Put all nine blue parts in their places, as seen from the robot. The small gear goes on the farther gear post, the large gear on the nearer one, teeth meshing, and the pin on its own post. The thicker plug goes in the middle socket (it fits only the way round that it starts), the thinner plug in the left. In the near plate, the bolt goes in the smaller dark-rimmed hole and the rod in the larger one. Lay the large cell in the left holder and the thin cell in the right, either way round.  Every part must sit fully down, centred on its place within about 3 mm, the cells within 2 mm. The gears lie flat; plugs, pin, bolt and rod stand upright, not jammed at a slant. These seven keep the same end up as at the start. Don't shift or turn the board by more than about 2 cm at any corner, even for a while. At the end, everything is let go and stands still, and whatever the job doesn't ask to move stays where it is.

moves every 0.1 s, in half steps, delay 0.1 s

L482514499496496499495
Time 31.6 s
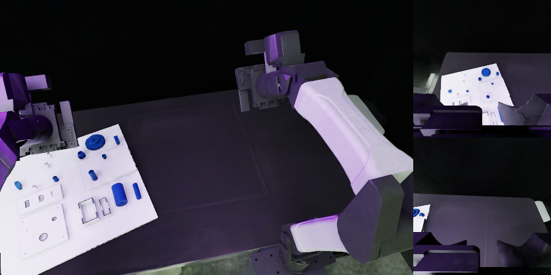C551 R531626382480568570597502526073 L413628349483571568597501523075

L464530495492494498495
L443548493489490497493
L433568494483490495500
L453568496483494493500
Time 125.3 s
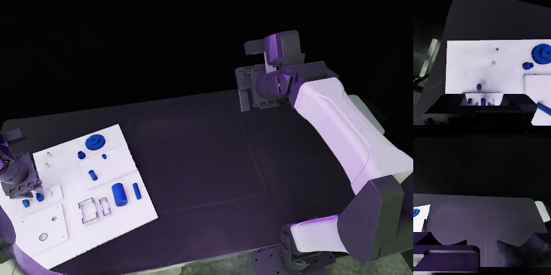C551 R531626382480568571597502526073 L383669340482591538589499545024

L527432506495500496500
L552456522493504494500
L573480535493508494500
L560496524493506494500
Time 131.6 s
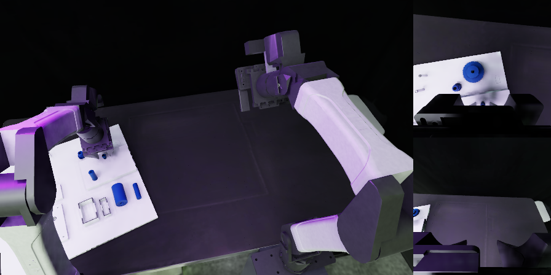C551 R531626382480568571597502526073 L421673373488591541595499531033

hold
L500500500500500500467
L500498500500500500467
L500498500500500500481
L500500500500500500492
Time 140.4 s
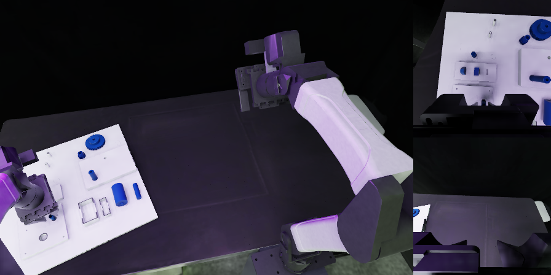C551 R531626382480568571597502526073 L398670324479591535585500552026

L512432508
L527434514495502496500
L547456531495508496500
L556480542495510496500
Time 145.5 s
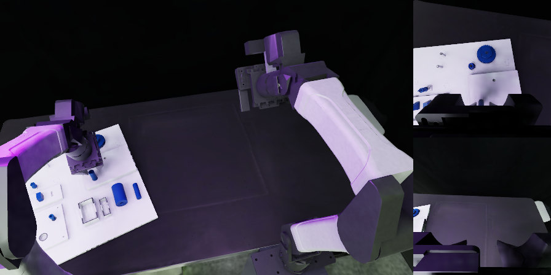C551 R531626382480568571597502526073 L418669356484590540593499537031

L499510489
L501504496
hold
hold
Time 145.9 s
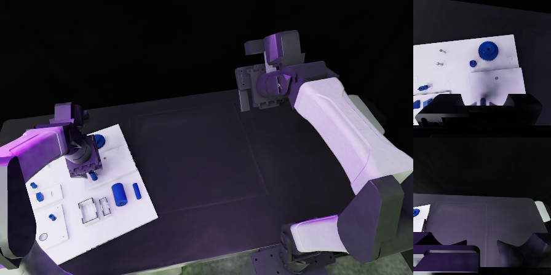C551 R531626382480568571597502526073 L418670354484591539593500537031

hold
L500500500501500498475
L500498500500500500475
L500498500500500500488
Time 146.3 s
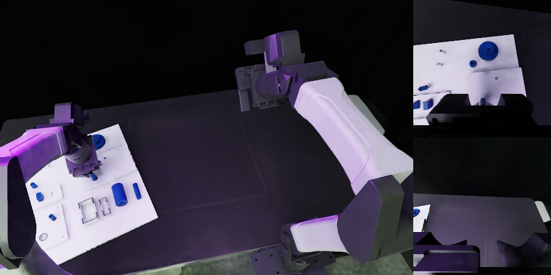C551 R531626382480568571597502526073 L418670355485591539593500537013

L501500498499500502494
L501500498499500502494
L501498498500500500494
L501484504502500501490
L500468508504500501490
L499454504502500501490
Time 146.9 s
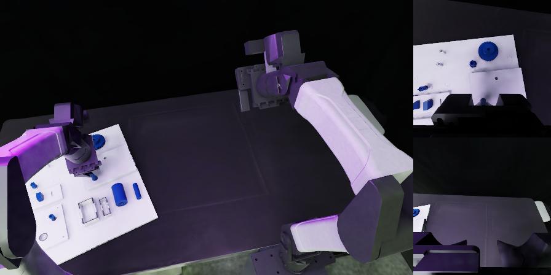C551 R531626382480568571597502526073 L418670354485591539593500537013

L501442498500500500490
L498428493
L495422488
L485426468504494501490
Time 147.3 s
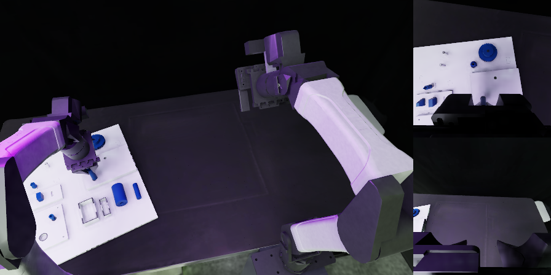C551 R531626382480568571597502526073 L418665354485591538593500536013

L475436451504488501490
L467456429502486501490
L466476419498484499490
L467494409494484498490
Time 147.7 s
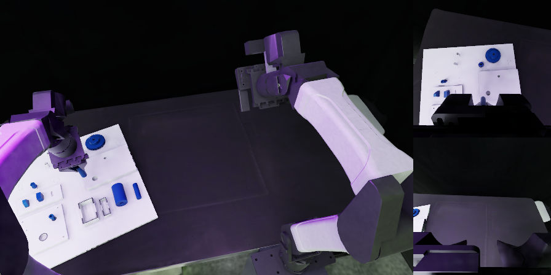C551 R531626382480568571597502526073 L413657348481590540590500543013

L468498411494484498490
L466496411498486499490
L466492412500486500490
L466492412502486501490
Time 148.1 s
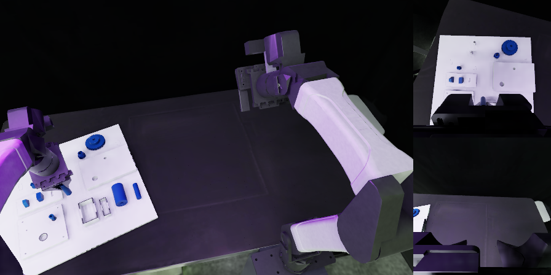C551 R531626382480568571597502526073 L406658334478591536585500552013

L466492412501486498490
L480494435501492498490
L482498436499490498490
L482500436499490498490
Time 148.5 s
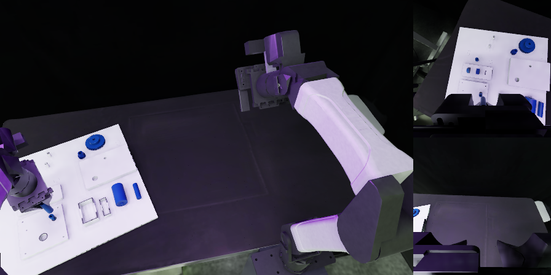C551 R531626382480568571597502526073 L400657323474590534580500560013

L485502437499490498490
L485512445501492498490
L495522461
L498528472
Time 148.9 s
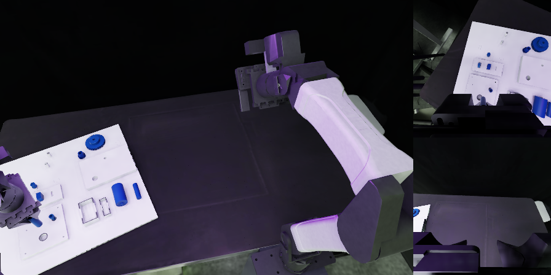C551 R531626382480568571597502526073 L396660314473591531576500565013

L495522482502502501490
L491510495505502504490
L493504504509502505490
L494506505509502505490
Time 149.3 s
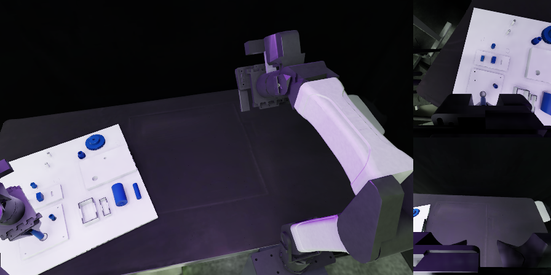C551 R531626382480568571597502526073 L396664311475592530576500565013

L496508505507502504490
L496508505507500504490
L494506507507500504490
L494504507505500504490
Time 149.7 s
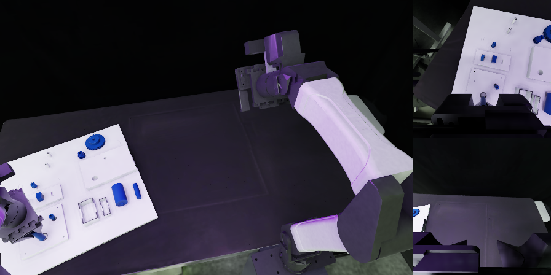C551 R531626382480568571597502526073 L396667310474592531576500564013

L496500507505500504490
L496498505
L499498504
hold
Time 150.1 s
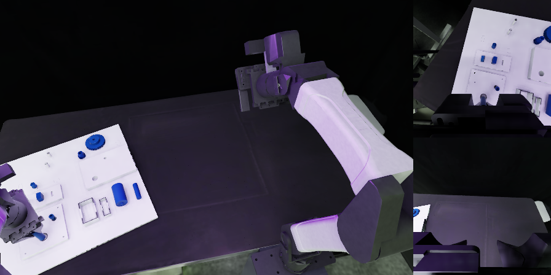C551 R531626382480568571597502526073 L396667311474591531576500565013

L499496502
L499496502
L499496502
L499496502
L499496502
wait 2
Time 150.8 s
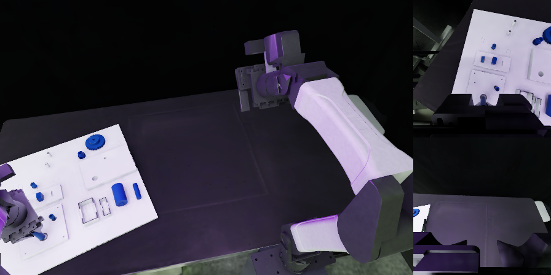C551 R531626382480568571597502526073 L396667311473591533576500565013

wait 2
L500504500499500498490
L498508501495498496490
L498510501493498494490
L497512503493498494490
L494508507495500496490
L491506508495500496490
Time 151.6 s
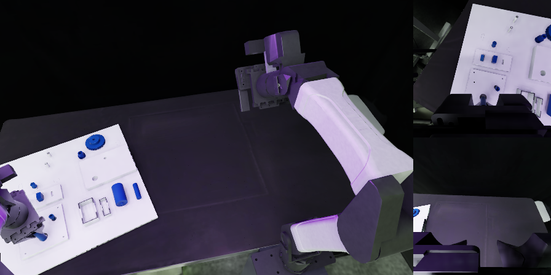C551 R531626382480568571597502526073 L396668311475592531577499564013

L491506508495500496490
L494506507
L497504503
hold
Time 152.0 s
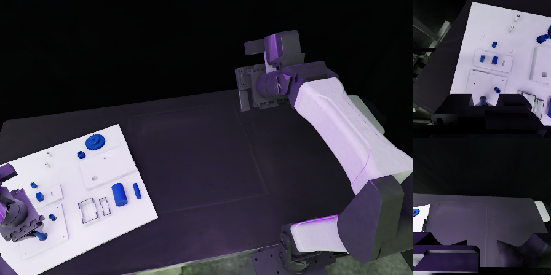C551 R531626382480568571597502526073 L395669312476593530577499564013

hold
hold
hold
L498496501
L498496499
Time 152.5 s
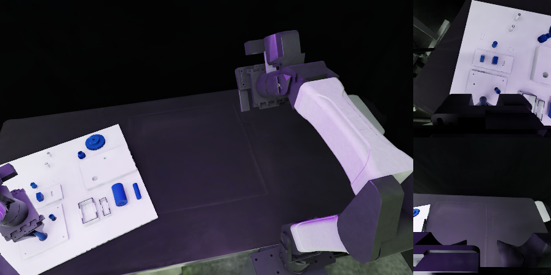C551 R531626382480568571597502526073 L395669312477593529577499564013

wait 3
L501502498
L501506498
L501508498502500501490
L501512498503500503490
L501512498503500503514
L501510498503500503514
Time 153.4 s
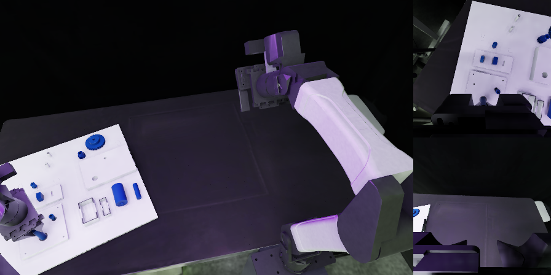C551 R531626382480568571597502526073 L395670312477593529576499564013

L501508498503500503513
L500506500
L501506498
hold
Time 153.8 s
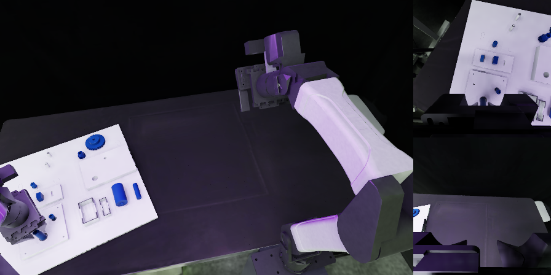C551 R531626382480568571597502526073 L395671312476593529576499564025

hold
L493474508503500503500
L490450514505500506500
L494428505501500502500
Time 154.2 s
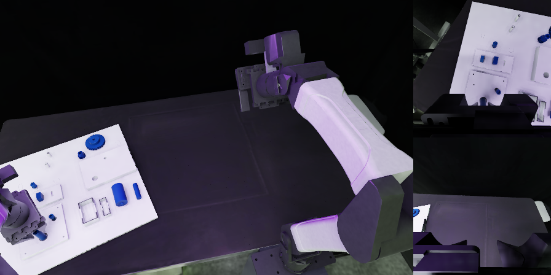C551 R531626382480568571597502526073 L395669312475592531576499564025

L503416497499500498500
L514428510495502494500
L522444525492506493500
L527472548490508493500
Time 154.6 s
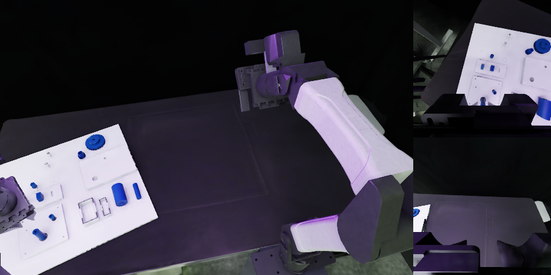C551 R531626382480568571597502526073 L393656316473590535577499563025

L528492567490508493500
L520504552492504493500
L514502557493502496500
L509496567498502499500
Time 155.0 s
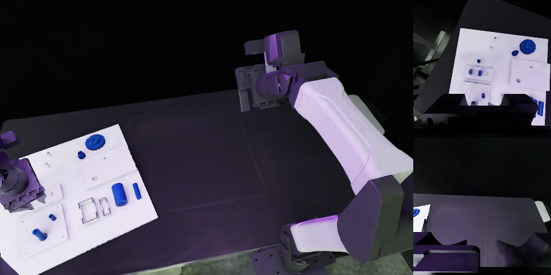C551 R531626382480568571597502526073 L398656326478592534582498557025

L503492566
L509494574501504502505
L507494580501504502505
L505494575
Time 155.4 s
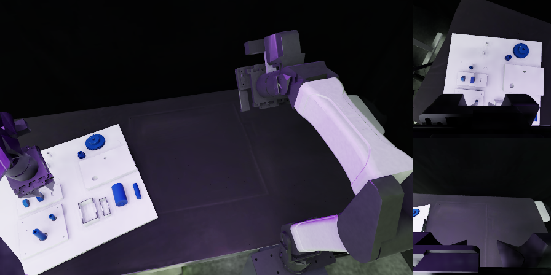C551 R531626382480568571597502526073 L399656336479592534584499554030

L504492583501504502500
L504494585501504502500
L504494576
L510502578500506500500
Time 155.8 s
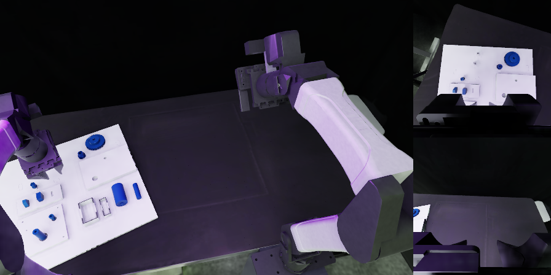C551 R531626382480568571597502526073 L400655349480591537587499550030

L511506581500508500500
L511508574499508502500
L512522571
L511530562
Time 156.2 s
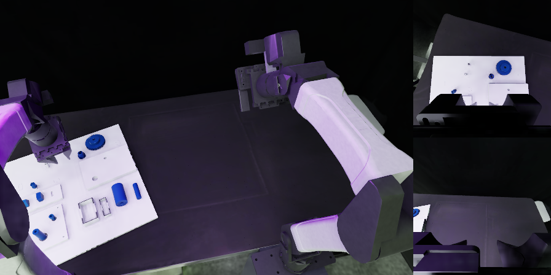C551 R531626382480568571597502526073 L402657360482591538589499545030

L506534558
L503530551
L502524542
L502520536
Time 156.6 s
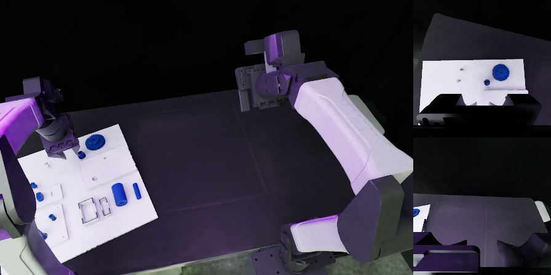C551 R531626382480568571597502526073 L403662366482591537589499545030

L502518534
L503518530
L504518528
L502518528
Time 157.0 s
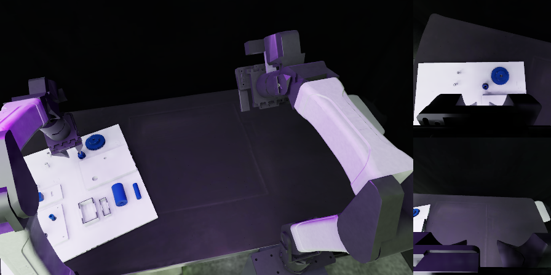C551 R531626382480568571597502526073 L403664369482591537589499545030

L502518528
L503516526
L504512522
L503508518
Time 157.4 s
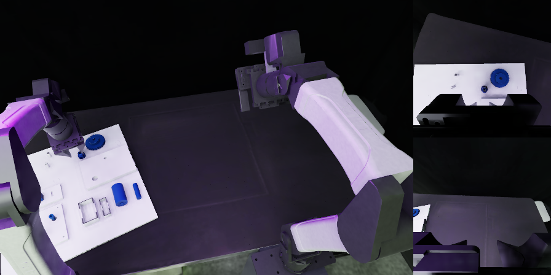C551 R531626382480568571597502526073 L403666370482591538589499545030

L502504515
L502504515
L502504513
L502506513
L503506509
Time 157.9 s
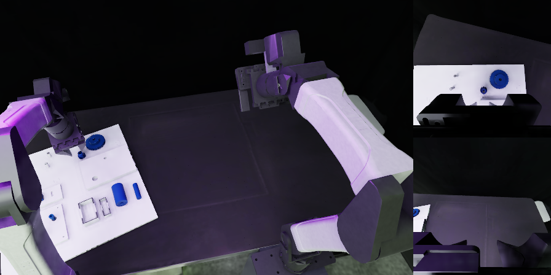C551 R531626382480568571597502526073 L403666372481591538589499546030

L501506502
hold
hold
hold
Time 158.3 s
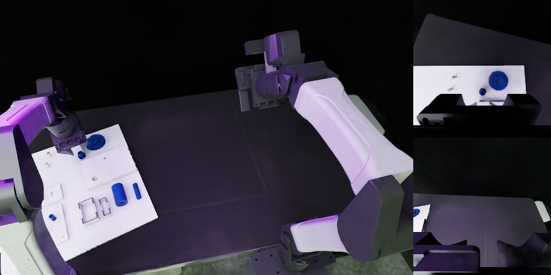C551 R531626382480568571597502526073 L403667372481591538589500546030

hold
L493510508
L489518516
L489520516
L492522512
L493518510
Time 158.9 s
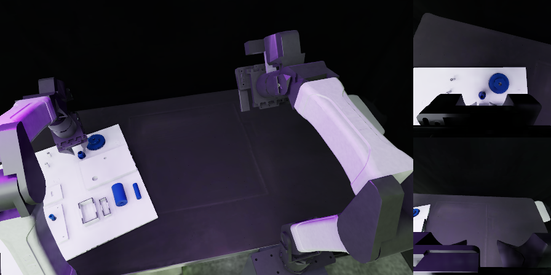C551 R531626382480568571597502526073 L403670374481591536589500546030

L490514512
L490512514
L490512514
L490514512
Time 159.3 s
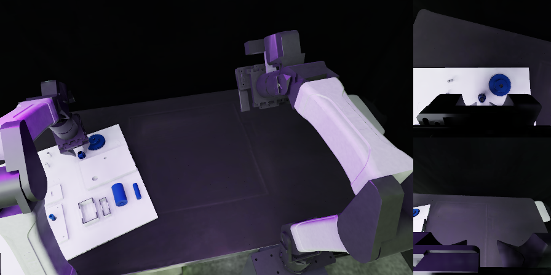C551 R531626382480568571597502526073 L403672375481591536589500546030

L491510510
L491508508
L492508506
L491506503
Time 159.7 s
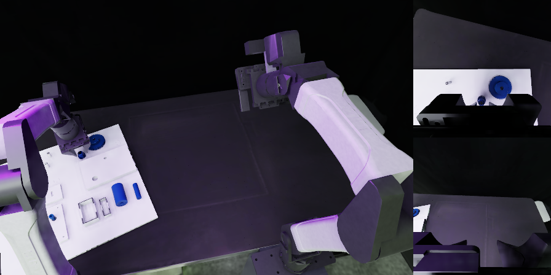C551 R531626382480568571597502526073 L402673376481591537589500546030

L491504502
L493504502
L494504500
L494504500
L496504501
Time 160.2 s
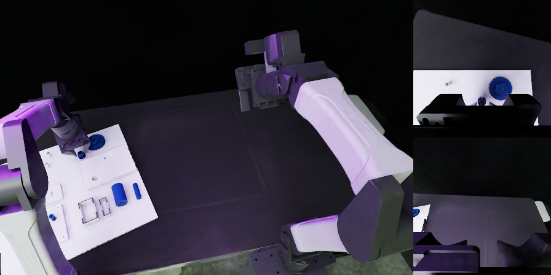C551 R531626382480568571597502526073 L402674377481591537589500546030

L498504499
L501504498
L503504497
L503502497
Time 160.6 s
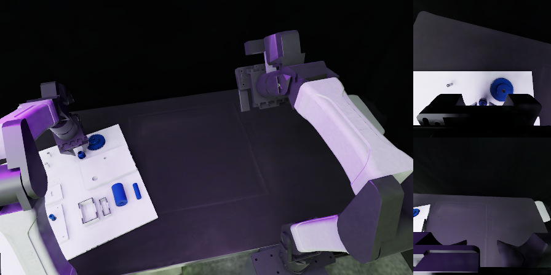C551 R531626382480568571597502526073 L401674377480591538589500546030

L503502497
L501504496
L501504496
L501502496
L501500498500500500477
L500498500500500500477
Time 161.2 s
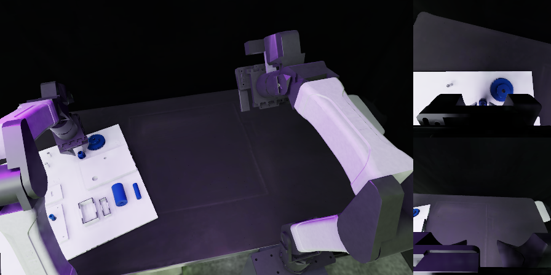C551 R531626382480568571597502526073 L401674377480591538589500546018

L500498500500500500489
L500498500500500500495
L500498500500500500495
L500498500500500500495
L499482504502500501490
L498466508504500501490
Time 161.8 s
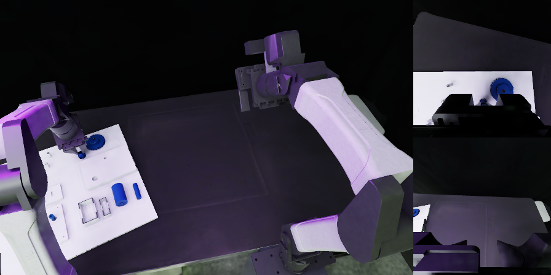C551 R531626382480568571597502526073 L401674377480591538589500546012

L499454504
L498442499500500500490
L486432498
L473426498
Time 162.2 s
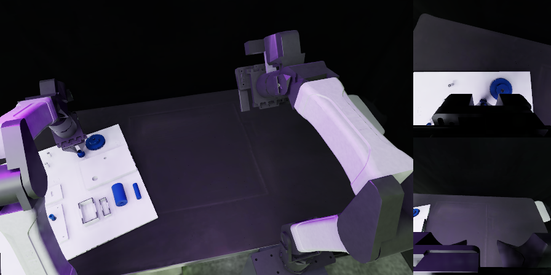C551 R531626382480568571597502526073 L401670377481591537589500546012

L451442496
L438460492
L428476489
L426486490
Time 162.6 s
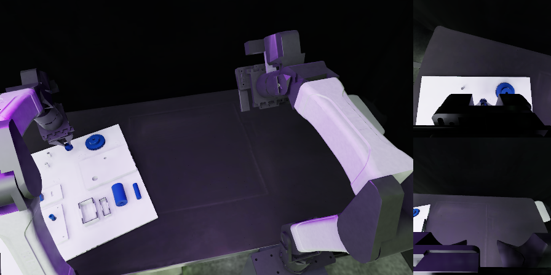C551 R531626382480568571597502526073 L390663377479590539588500548012

L452494494
L460498494497506497490
L468496497497506497490
L466492502
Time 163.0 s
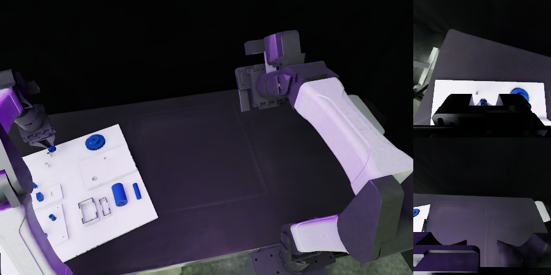C551 R531626382480568571597502526073 L381664376479590537588500548012

L468490503
L478500497
L490508497
L500514500
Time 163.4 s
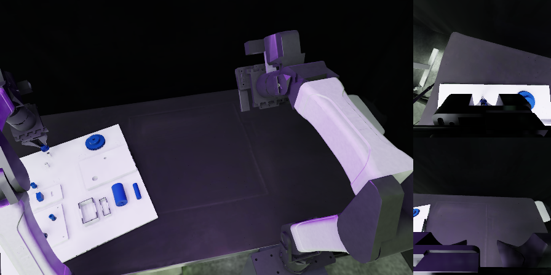C551 R531626382480568571597502526073 L376664376479590538588500547012

L503518503
L501520502
L501520502
L499518502
